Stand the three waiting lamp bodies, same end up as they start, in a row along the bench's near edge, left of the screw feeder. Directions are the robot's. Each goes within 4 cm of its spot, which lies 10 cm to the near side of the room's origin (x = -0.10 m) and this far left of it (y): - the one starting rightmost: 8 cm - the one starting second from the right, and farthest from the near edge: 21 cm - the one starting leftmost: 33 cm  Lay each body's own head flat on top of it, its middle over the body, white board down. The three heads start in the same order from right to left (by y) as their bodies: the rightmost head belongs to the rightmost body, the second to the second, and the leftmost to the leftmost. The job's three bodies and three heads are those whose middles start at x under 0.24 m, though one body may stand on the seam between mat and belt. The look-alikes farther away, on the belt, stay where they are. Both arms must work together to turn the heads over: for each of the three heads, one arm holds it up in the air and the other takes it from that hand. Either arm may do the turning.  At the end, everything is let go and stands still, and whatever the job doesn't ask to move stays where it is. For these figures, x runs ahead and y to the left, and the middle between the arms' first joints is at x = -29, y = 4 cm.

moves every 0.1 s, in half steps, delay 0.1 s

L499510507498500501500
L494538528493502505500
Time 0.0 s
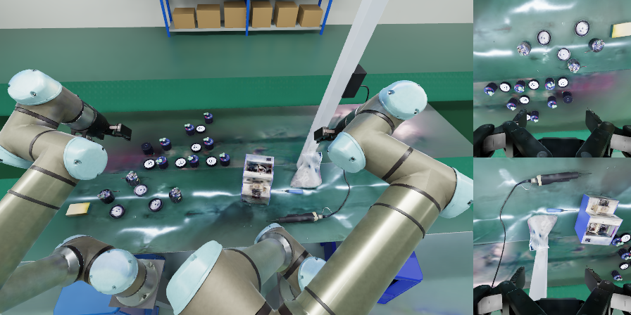C551 R577632369501587548400498505087 L394635377501590544400498505088

L486580555484506509500
L471626578476508510500
L455666587470510510500
L438698581466512507500
L424718563464514506500
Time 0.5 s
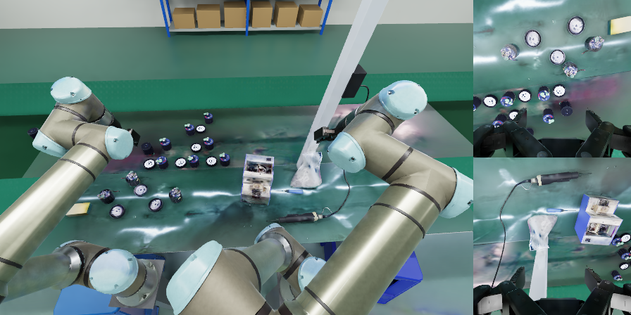C551 R577632369501587548400498505087 L388659391497595530401493511088

L413724540464512502500
L413716514467512498500
L422692495472510494500
L439652484478508494500
L462596485486504497500
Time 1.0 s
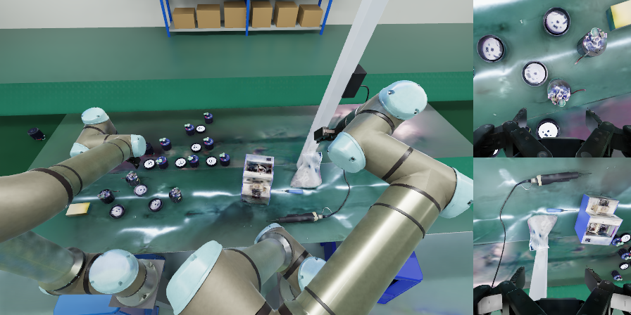C551 R577632369501587548400498505087 L370706397499600505402498522088

L482544492493502499500
L497512497
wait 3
L499512498
L499522498
L499532498
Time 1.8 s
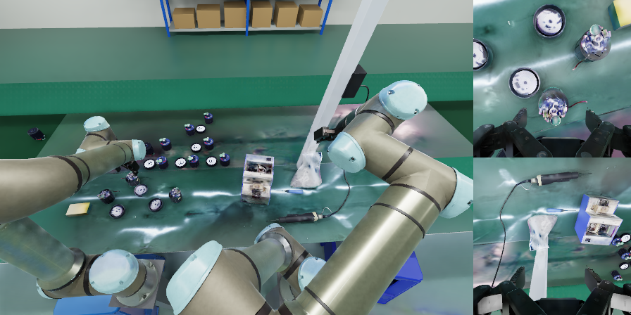C551 R577632369501587548400498505087 L366716396500600500403500523088

L500532500
L501534497
L501534497
L501534497
L500532500
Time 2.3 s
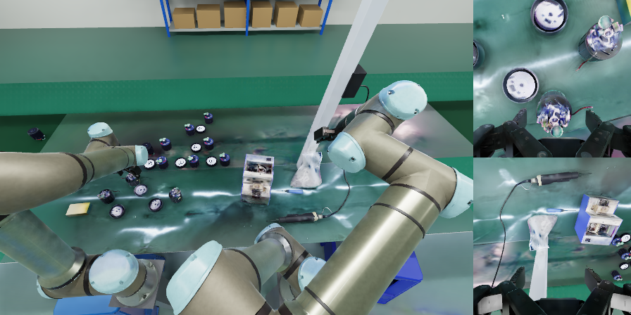C551 R577632369501587548400498505087 L366723395500600500403500523088

L500522500
L500512500500500500487
L502506499500500500487
L502504499500500500460
L500502500500500500465
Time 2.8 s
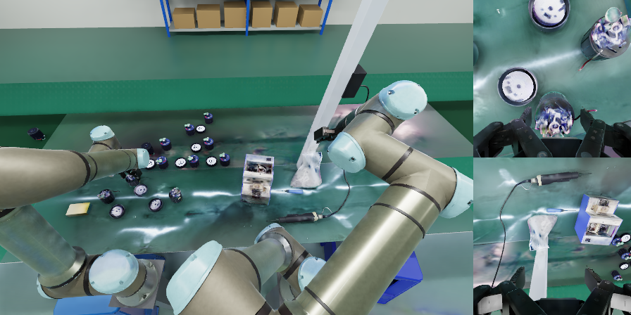C551 R577632369501587548400498505087 L366726395500600500403500523074

L500500500500500500466
L500498500500500500483
L500498500500500500484
L500498500500500500484
L500488500500500500484
L500478500
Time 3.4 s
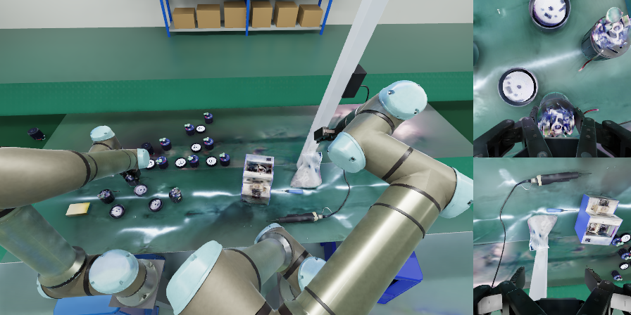C551 R577632369501587548400498505087 L367726395500600500403500523056

L499470503
L499470503
L501470502
L500470500
L500470500
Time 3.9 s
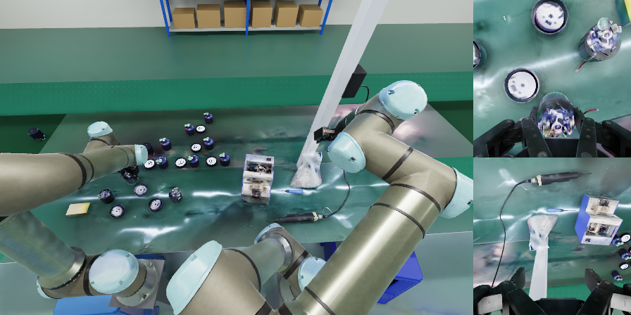C551 R577632369501587548400498505087 L366721395500600500403500523056

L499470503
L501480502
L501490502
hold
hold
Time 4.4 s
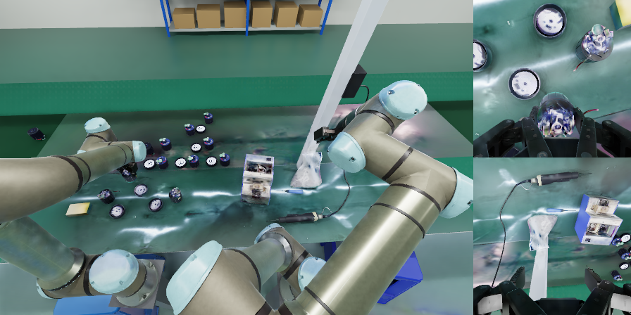C551 R577632369501587548400498505087 L367716395500600500403500523056

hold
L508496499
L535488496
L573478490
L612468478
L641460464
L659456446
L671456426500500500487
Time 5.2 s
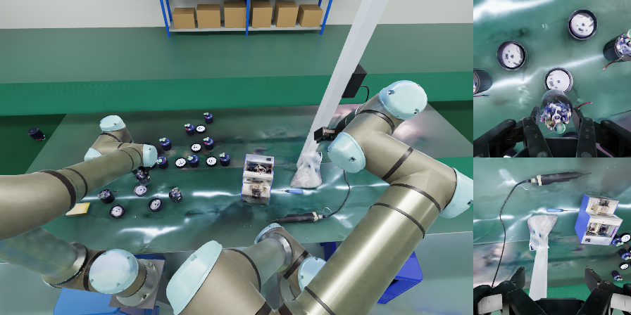C551 R577632369501587548400498505087 L388710391500600500403500523049

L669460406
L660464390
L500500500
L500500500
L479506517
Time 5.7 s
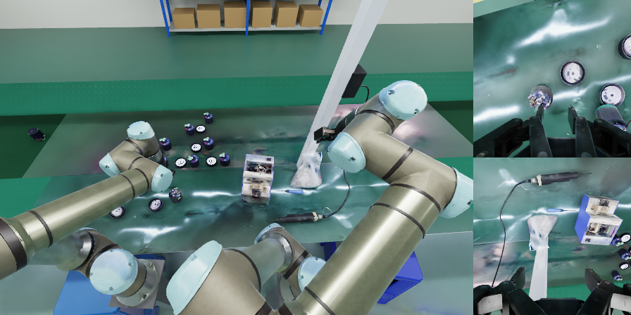C551 R577632369501587548400498505087 L413704377500600500403500523040

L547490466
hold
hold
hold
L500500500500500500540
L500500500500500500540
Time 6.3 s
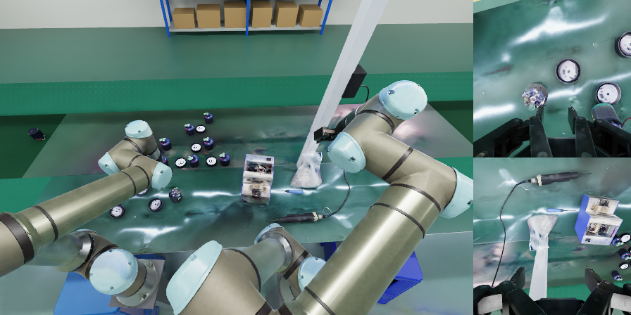C551 R577632369501587548400498505087 L415703376500600500403500523041

L500500500500500500540
L500500500500500500533
L500500500500500500520
L500500500500500500507
hold
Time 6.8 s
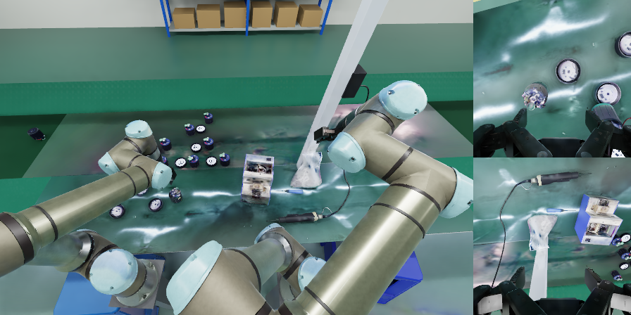C551 R577632369501587548400498505087 L415703376500600500403500523087

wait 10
L495500509497502503500
L480504530489506509500
L459510558474512517500
L437520579463518521500
L422530590453522523500
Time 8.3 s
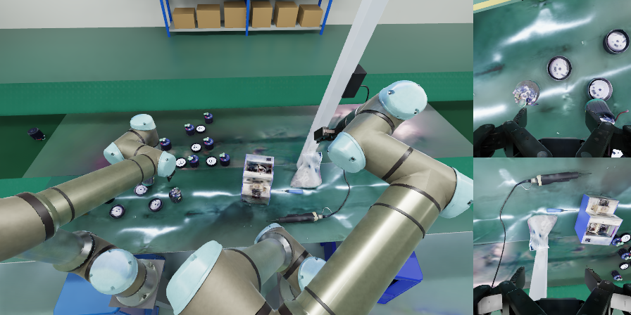C551 R577632369501587548400498505087 L410704383493599490404496528087

L411540588449524518500
L409546578449522512500
L420544558457518507500
L445532535471510503500
L474516515487504501500
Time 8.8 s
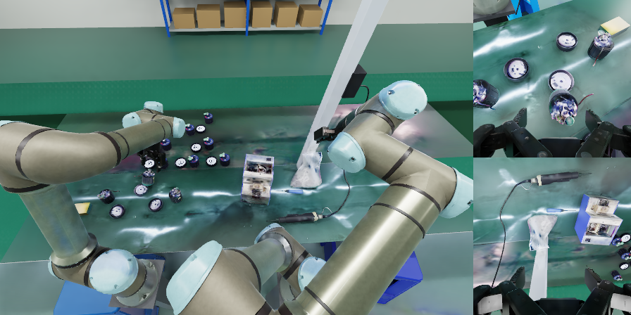C551 R577632369501587548400498505087 L392713400478588459411499545087

L493504503
hold
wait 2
L497508497498512494500
L495518493497524486500
L492524490494532481500
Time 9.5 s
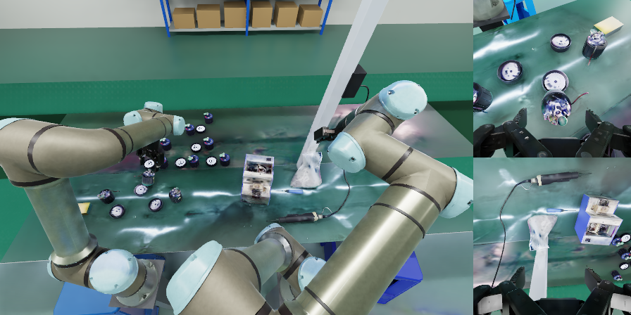C551 R577632369501587548400498505087 L390715401478587456413502549087

L492524490494532481500
L492522490495532483500
L494522490495532483500
L493522488497520488500
L494522490498510494500
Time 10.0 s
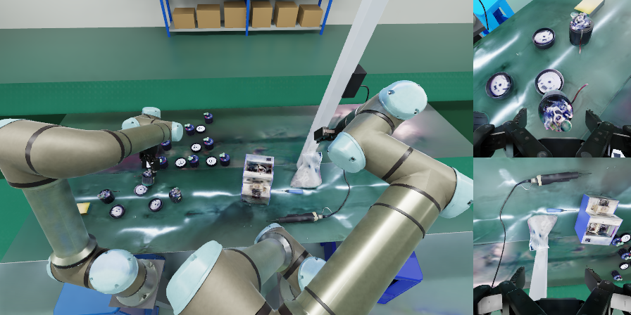C551 R577632369501587548400498505087 L388720398479588458429516569087

L494524490
L494524490
L496520491500500500487
L498512494500500500487
L499504498500500500460
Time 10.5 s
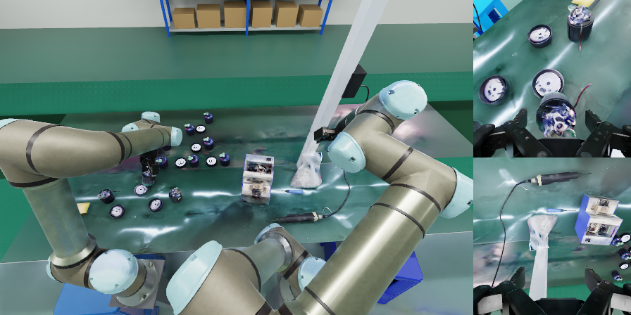C551 R577632369501587548400498505087 L387724396479588458431517570081

L500502500500500500466
L500500500500500500467
L500500500500500500483
L500500500500500500484
L500500500500500500484
L500490500
L500478500
L500470500
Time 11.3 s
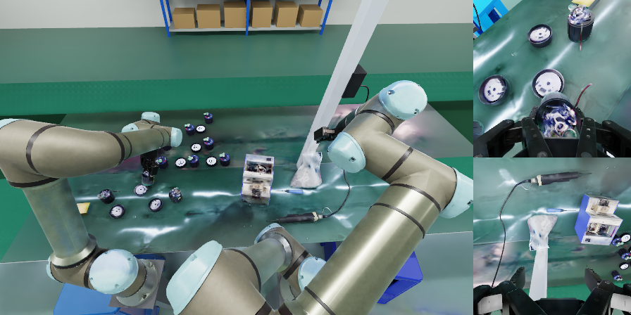C551 R577632369501587548400498505087 L387724396479588458431517570056

L501468502
L501470502
L501468502
L501468502
L501468502
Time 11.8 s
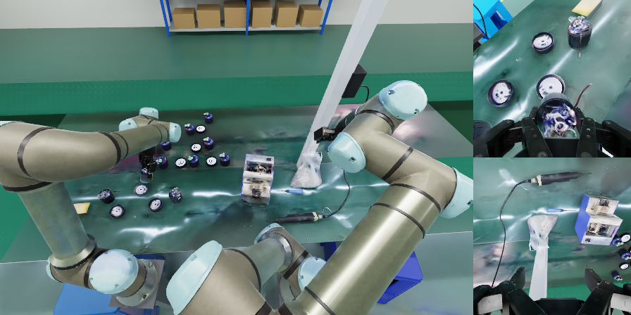C551 R577632369501587548400498505087 L387718396479588458431517570056

L501480502
L501490502
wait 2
L504496498
L517490493503498501490
L536484488508494503490
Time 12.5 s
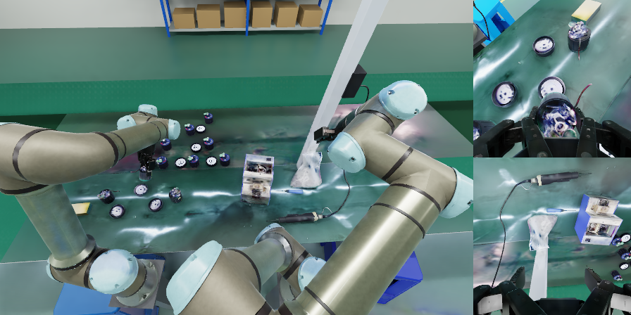C551 R577632369501587548400498505087 L387714396479589458431517570056

L557478477511492506490
L573472468516490508490
L586468457518490508490
L592466445523486508490
L598466434524484505490
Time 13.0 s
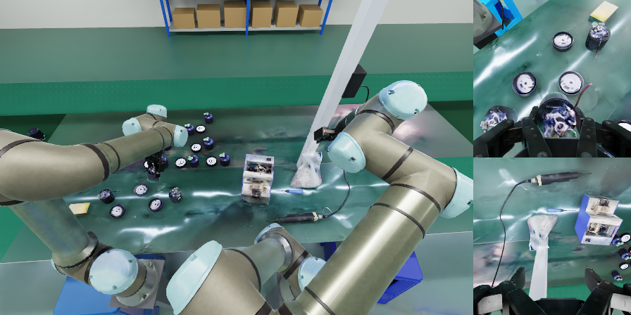C551 R577632369501587548400498505087 L402708389477592467426506567056

L598468423526482505490
L597472415525482503490
L590478407526480500490
L583484402525480498490
L573492399524478495490
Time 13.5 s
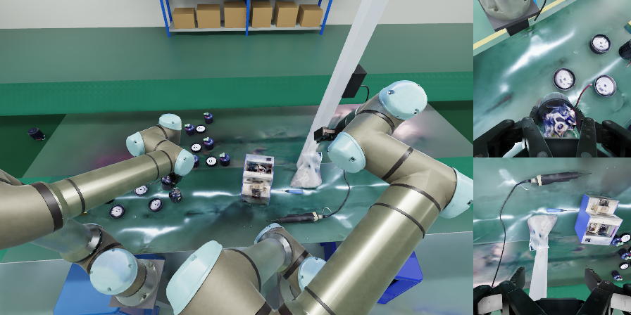C551 R577632369501587548400498505087 L423702371479596482417491555056

L563498399522478491490
L553506401520478490490
L543512405517480489490
L536518412514480488490
L528520420511480485490
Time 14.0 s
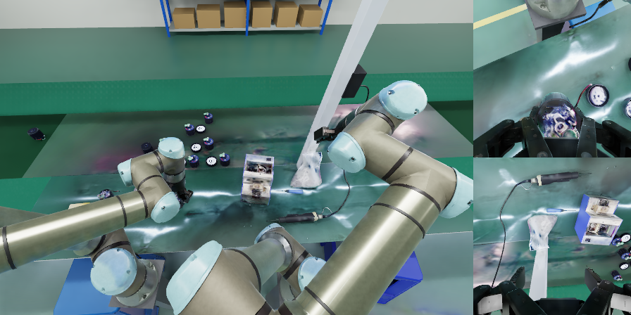C551 R577632369501587548400498505087 L436702349487599495408490538056

L523524428507482486490
L518524437506484487490
L513524447504486490490
L509520458503488490490
L507516469501492493490
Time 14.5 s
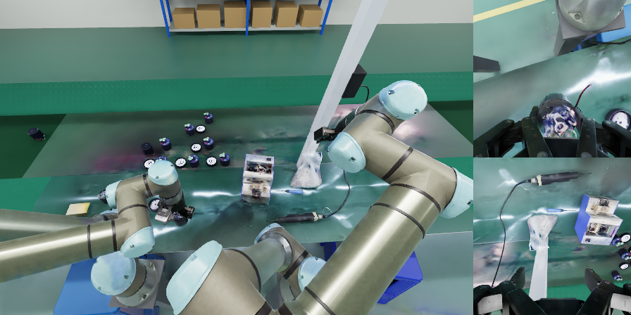C551 R577632369501587548400498505087 L441707334498600500403498526056

L503510481
L501506493
hold
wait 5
L500512500
L500524500
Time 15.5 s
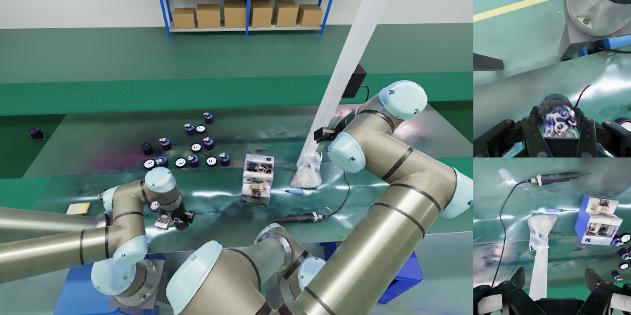C551 R577632369501587548400498505087 L441709331500600501403500523056

L499532498
L500532500
L500532500
L500532500
L499532498
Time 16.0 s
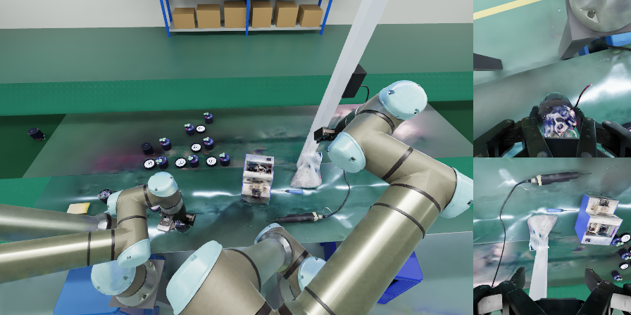C551 R577632369501587548400498505087 L441716331500600501403500523056

L500532500
L500532500
L500532500
L500528500
L500526500
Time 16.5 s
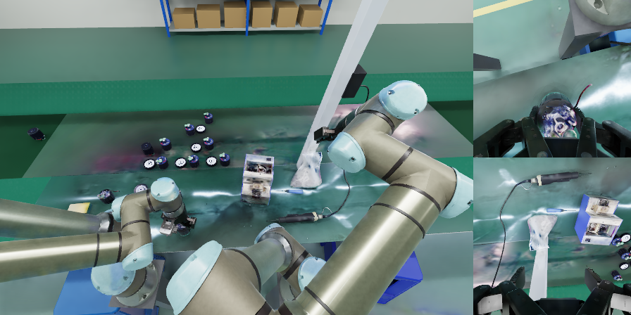C551 R577632369501587548400498505087 L441723331500600501403500523056

L502518499
L500514500
L502506499500500500532
L500504500500500500532
L500500500500500500532
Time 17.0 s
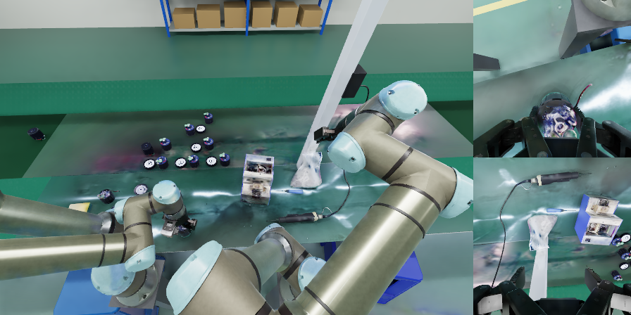C551 R577632369501587548400498505087 L441726331500600501403500523061

L500500500500500500521
L500488500500500500508
L500476500
L502466499
L502466499
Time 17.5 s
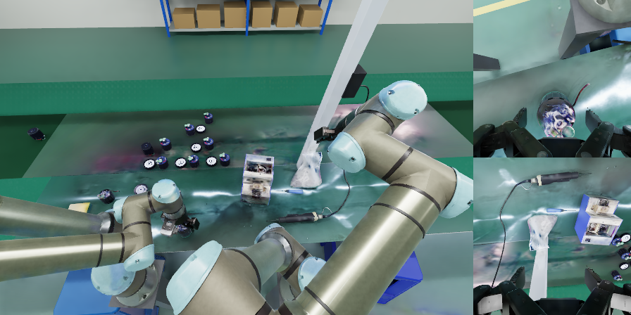C551 R577632369501587548400498505087 L441724331500600501403500523087

L502466499
L501466502
L501466502
L503466501
L502478499
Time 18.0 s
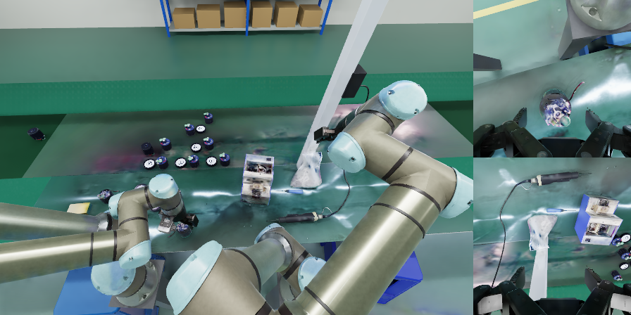C551 R577632369501587548400498505087 L441717331500600501403500523087

L502490499
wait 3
L499498503
L496496510
L488494524
L482490540
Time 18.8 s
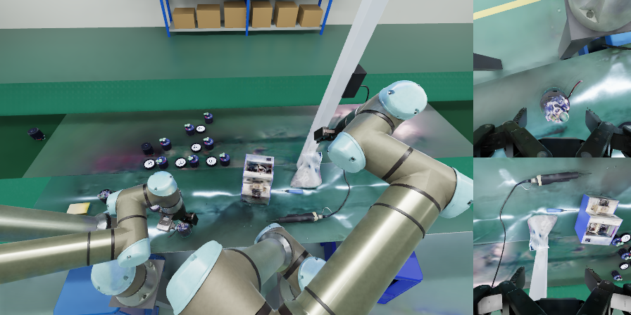C551 R577632369501587548400498505087 L441714332500600501403500523087

L474488552
L465486564
L454486573
L442486580
L427488586
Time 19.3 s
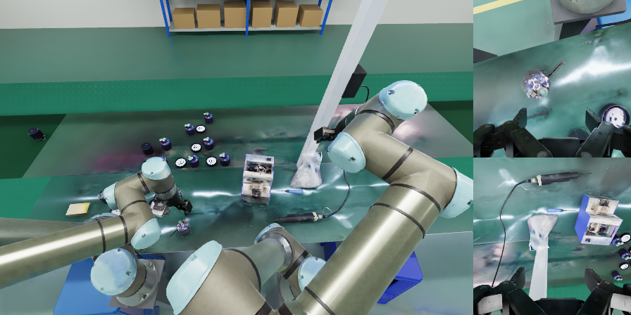C551 R577632369501587548400498505087 L433712345500600501403500523087

L413490589
L396492590
L381496585
L366500580
L354504570
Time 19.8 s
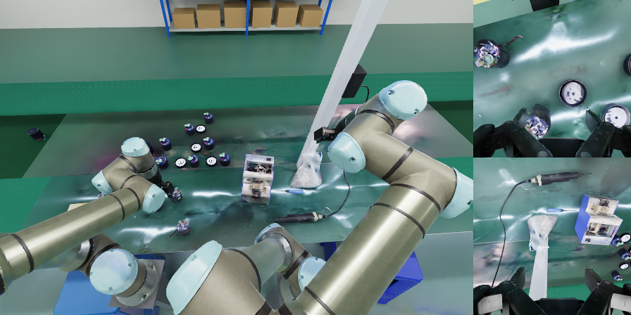C551 R577632369501587548400498505087 L411710365500600501403500523087

L345506559
L339510544
L337512529
L340514515
L348514503
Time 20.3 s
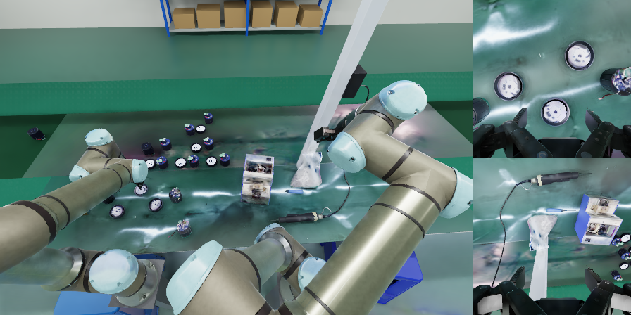C551 R577632369501587548400498505087 L375712376500600501403500523087

L361516494
L378514487
L401512484
L426510487
L455506490
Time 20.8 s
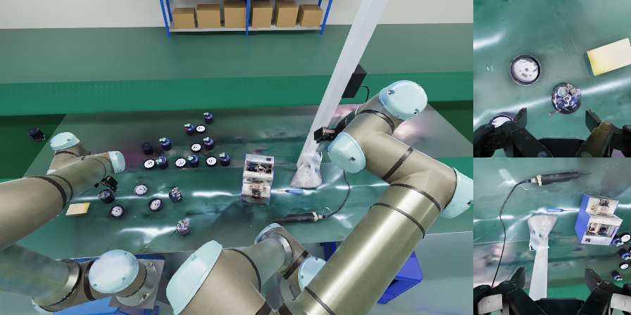C551 R577632369501587548400498505087 L347715374500600501403500523087

L481504495
L496500500
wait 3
R497502503
R490504513499498503500
R479510528495494504500
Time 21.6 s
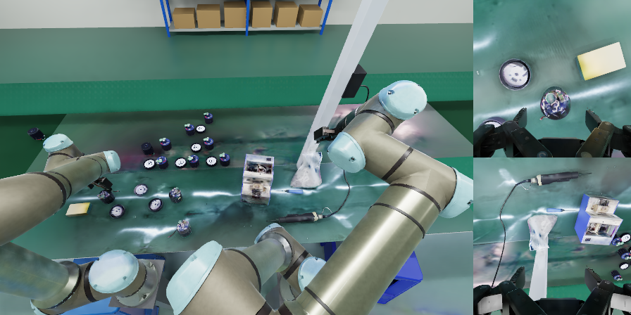C551 R576632369501587549400498505087 L343716373500600501403500523087

R466518544490490508500
R451524559489488509500
R434534572487486510500
R413542583484484509500
R390554590481482508500
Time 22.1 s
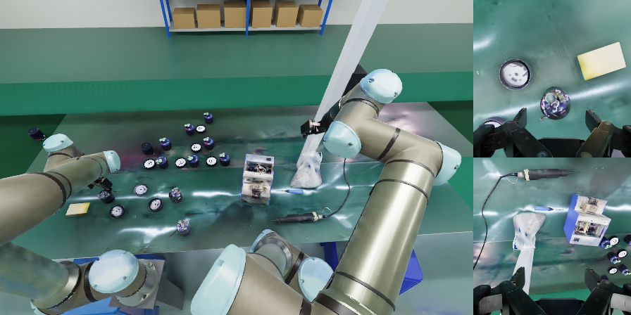C551 R566637381492591541400492497087 L343716373500600501403500523087

R365566592480482508500
R340578589478480505500
R312590580477480503500
R288602567478478498500
R268616546479478496500
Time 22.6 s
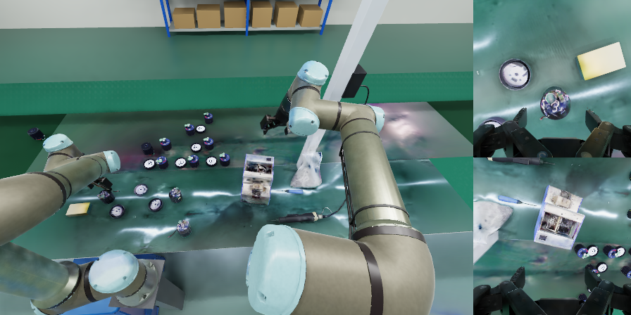C551 R531654400483596524402486483087 L343716373500600501403500523087

R254624522479478491500
R247632495480478489500
R247634467484480487500
R254636442486480486500
R269634419490482487500
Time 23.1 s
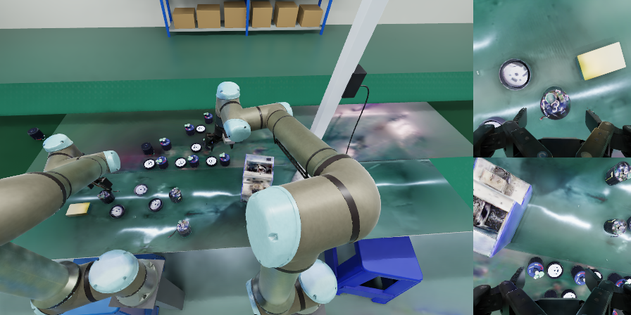C551 R476682401487599506406490469087 L343716373500600501403500523087

R291630406492482486500
R320620396495484487500
R349604399495486489500
R381586410498490490500
R416566431500492494500
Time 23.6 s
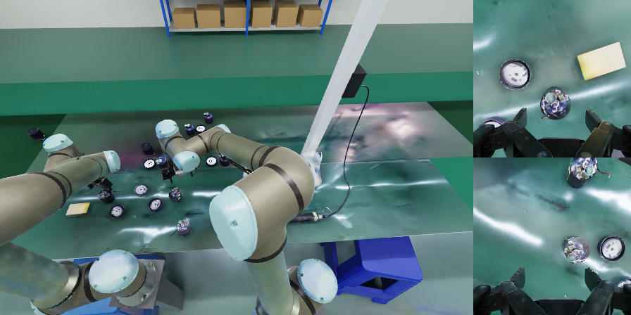C551 R433709379497600500410497457087 L343716373500600501403500523087

R450542456500496496500
R479518480
R495506493
hold
hold
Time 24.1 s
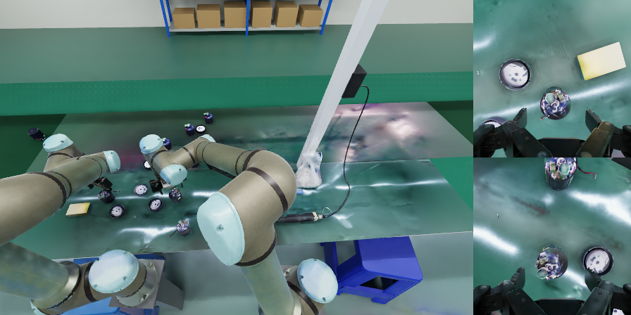C551 R424716372500600500411499455087 L343716373500600501403500523087

hold
R504512498 L500510500
R508522499 L499522498
R510530498 L499532498
R508532499 L501532497
R504532498 L501532497
R502534499 L501530497
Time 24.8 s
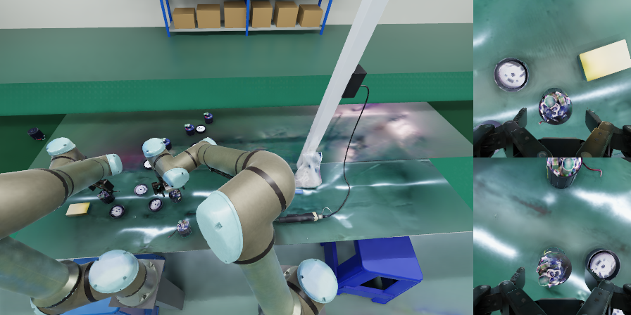C551 R426721372499600500411499455087 L343721373500600501403500523087

R500534500 L501532497
R500532500 L501530497
R500522500 L501522497
R502512499500500500487 L499510498500500500487
R502506499500500500487 L500504500500500500487
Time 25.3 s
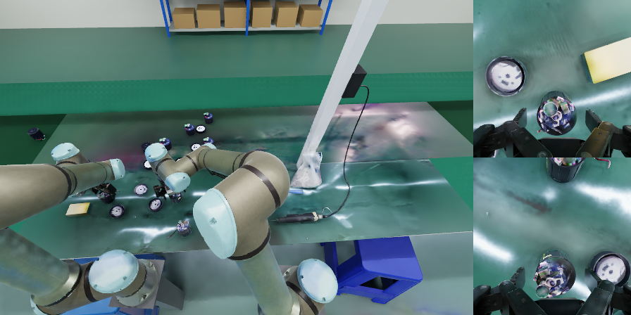C551 R425727372499600500411499455087 L343727372500600501403500523087

R502504499500500500460 L499502498500500500460
R500502500499500498465 L502502499500500500466
R500502500499500498466 L502500499500500500467
R500500500500500500483 L502500499500500500483
R500500500500500500484 L500498500500500500484
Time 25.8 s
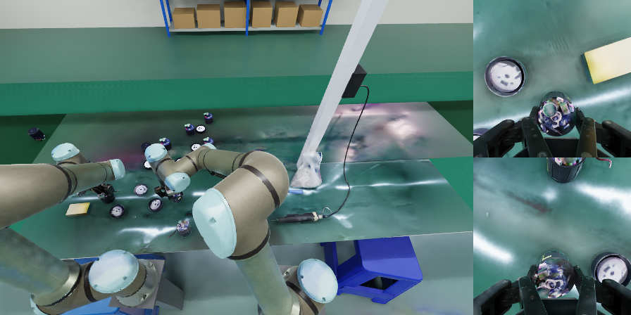C551 R426727371500600500411500455056 L343727372500600501403500523056

R500498500500500500484 L500498500500500500484
R500488500500500500484 L500488500500500500484
R498478501 L500478500
R498470501 L500470500
R498466501 L501470502
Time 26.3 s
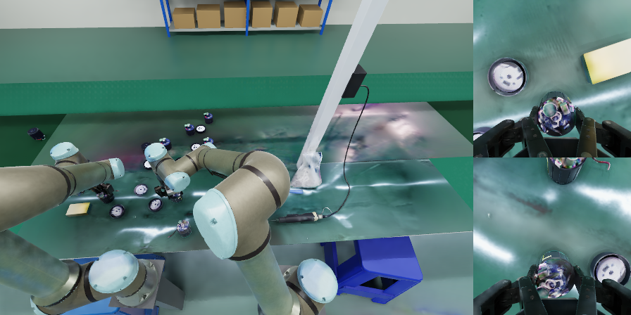C551 R426726371500600500411500455056 L343725372500600501403500523056

R498466501 L499470503
R498466501 L499470503
R498468501 L498470501
R500466500 L498470501
R498476501 L498480501
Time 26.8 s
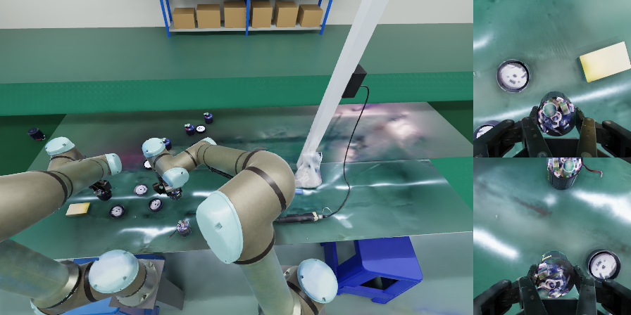C551 R426719371500600500411500455056 L343718372500600501403500523056

R498486501 L499492503
R498496501 L498498501
L498500501
L500498500
L501500502
L509498501
L533492502
L568484498
L605476492
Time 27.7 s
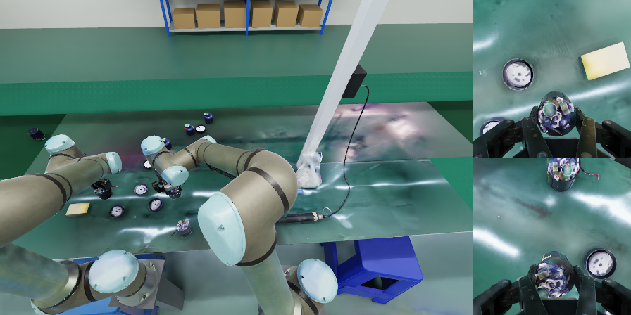C551 R426717371500600500411500455056 L346716372500600501403500523056

L632474479
L648474466
L655480450
L653486436
L644496420
